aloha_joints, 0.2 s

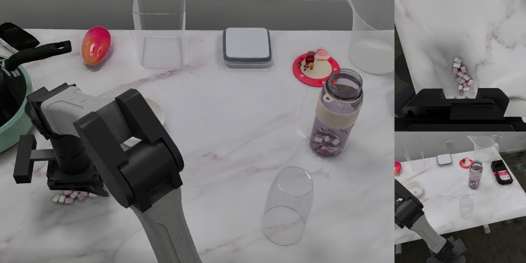R joints 22 113 79 -56 0 -53, 321 95 26, -1 0 -100, 97 -25 -1, 23. Camera -285 103 941, 59 -19 -79, -31 -95 0
[0.392, 1.974, 1.381, -0.984, 0.000, -0.925, 0.31]

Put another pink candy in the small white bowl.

[0.400, 1.993, 1.359, -0.951, 0.007, -0.893, 0.31]
